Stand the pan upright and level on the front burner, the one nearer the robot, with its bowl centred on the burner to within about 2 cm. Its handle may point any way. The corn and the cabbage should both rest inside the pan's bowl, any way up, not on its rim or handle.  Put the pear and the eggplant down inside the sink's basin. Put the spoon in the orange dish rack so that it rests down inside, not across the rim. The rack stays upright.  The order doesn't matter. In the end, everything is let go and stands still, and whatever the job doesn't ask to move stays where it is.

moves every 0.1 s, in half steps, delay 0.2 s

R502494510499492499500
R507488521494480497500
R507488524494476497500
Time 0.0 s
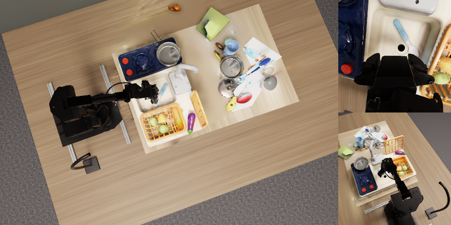C583 R482778308503598521448484584056

R509484528494474494500
R512482537491468494491
R513476547490460493491
R512474551490458493495
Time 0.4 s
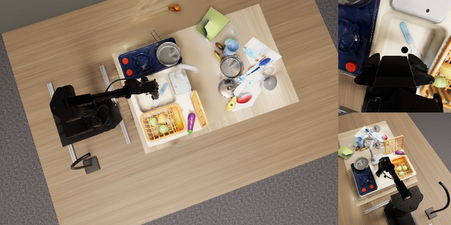C583 R483775312502598517437488576052

R512474551490460493500
R512474551490460493491
R512474551490460493491
R512474551490460493495
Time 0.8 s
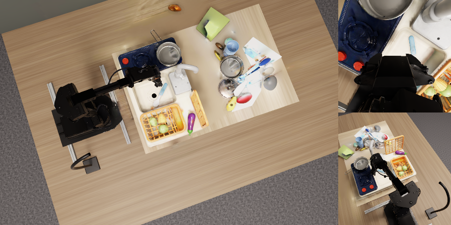C583 R485770321502599512418494557044

R512474551490460493500
R510474552490460493500
R510478549491462494500
R507486535494474494500
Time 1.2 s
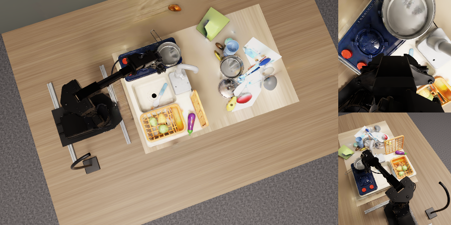C583 R487764330503600506406501535039

R507488530494478494491
R507488530493476496491
R506488531494476497495
R506492525494482497500
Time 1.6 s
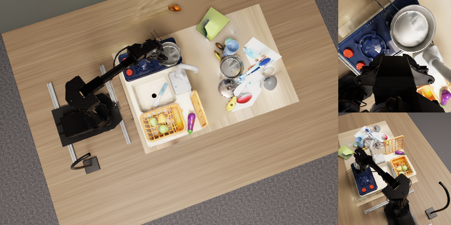C583 R488762335504600504402503521033

R506496523496484496500
R504500521496482496500
R503500520496482496500
R504500521496482496500
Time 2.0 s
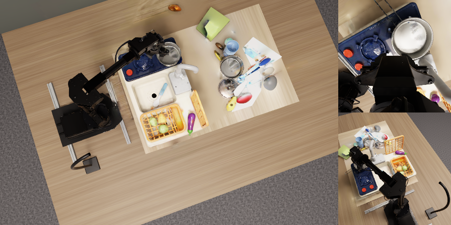C583 R489760340505600502401505509030

R504502521494482497500
R503502517494486497500
R502502510497492497500
R501500507499494499500
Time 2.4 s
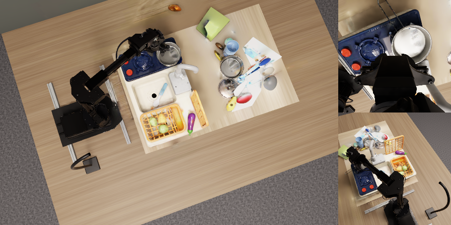C583 R489760342507600500400507501030

R501498507499494499500
R501500507
R501500507
R501500504
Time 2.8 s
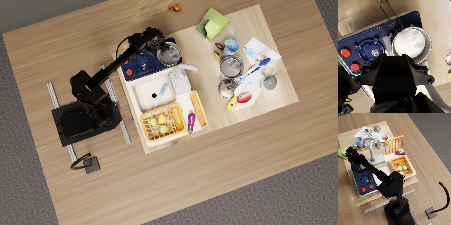C583 R490760343507600500400507499030

hold
hold
hold
R499528501500502500500
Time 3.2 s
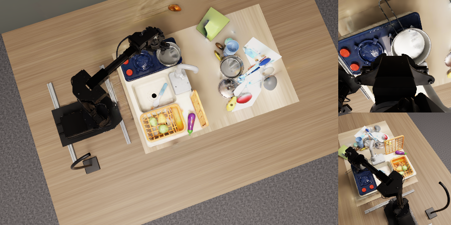C583 R490760343507600500400507498030

R497560503
R497544506
R494544497
R499544499
R500542497
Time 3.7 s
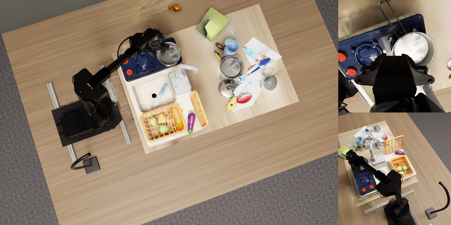C583 R490767344508600500400508497030

R499536496
R497524497
R499516499
R499512499500504500494
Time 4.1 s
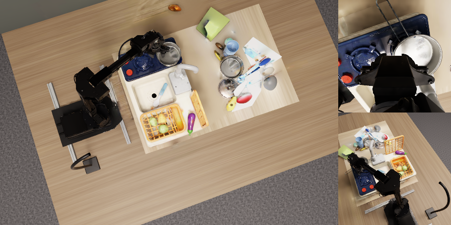C583 R490773344508600500400508497030

R499508499500502500494
R499506499500502500488
R499506499500502500488
R499506499501500499489
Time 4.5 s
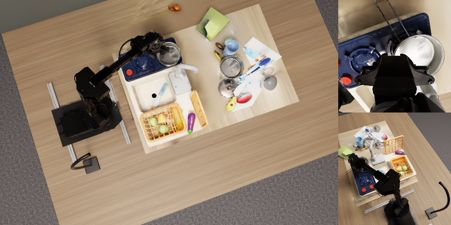C583 R490774344508600500400508498021

R499506499500500500491
R499502499500502500493
R500500500500502500495
hold
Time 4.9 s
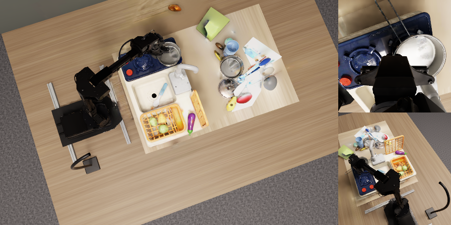C583 R490775344508600500400508498004

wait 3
R501482501503500500504
R503462503504500496500
R501450504503498497500
R499446501500496500500
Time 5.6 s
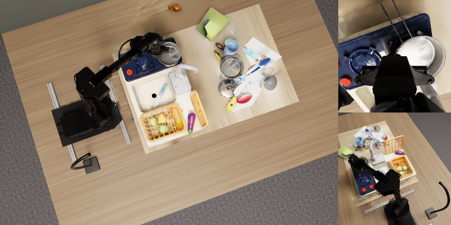C583 R489774344508600499400508497003

R504456504504496496500
R504472504506498494500
R503486503
R503488503
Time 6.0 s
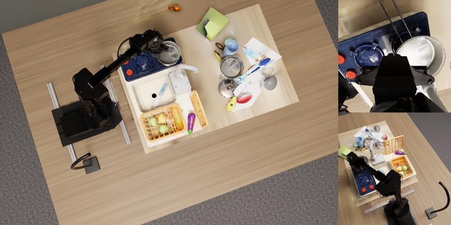C583 R489769344507600498400507498003

R503486503
R500486503
R501490501
R501494501
R501496501
hold
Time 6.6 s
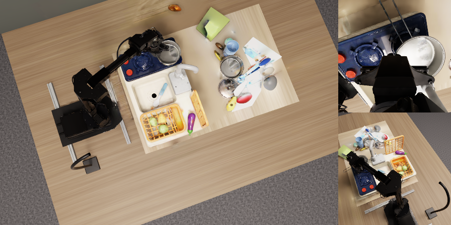C583 R489768344508600499400508497003

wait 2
R474500495500508500500
R450502491500516500500
R432498489500514500500
R423502487497510503500
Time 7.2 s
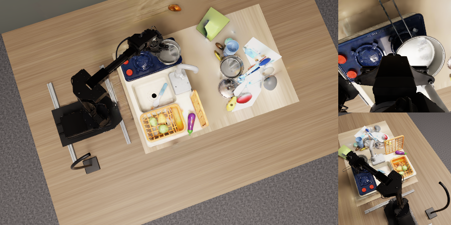C583 R486765344510600501401510503003

R439500488497508503500
R442502491500508500500
R441508492500510497500
R446508495499506499500
